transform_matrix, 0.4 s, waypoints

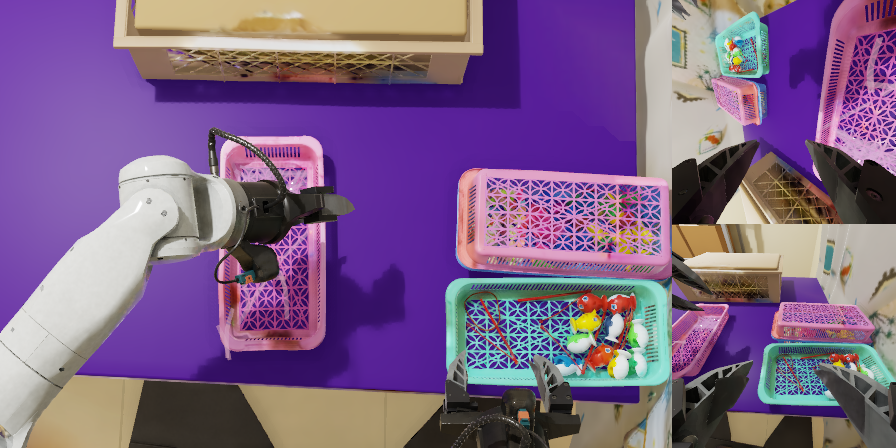R 255 -209 142, 80 11 -59, 13 -99 -1, 79. L 411 16 127, 27 -63 -73, -11 73 -68, 58. Camera 133 -36 1343, 21 3 -98, 15 -99 0
right matrix: 0.589 0.129 0.798 0.255 0.072 -0.992 0.107 -0.209 0.805 -0.006 -0.594 0.142; gripper: 0.079
left matrix: -0.956 -0.111 0.270 0.411 -0.263 0.728 -0.632 0.016 -0.126 -0.676 -0.726 0.127; gripper: 0.058

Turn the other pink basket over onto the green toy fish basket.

left matrix: -0.970 -0.140 0.201 0.398 -0.223 0.841 -0.492 0.065 -0.100 -0.522 -0.847 0.123; gripper: 0.056
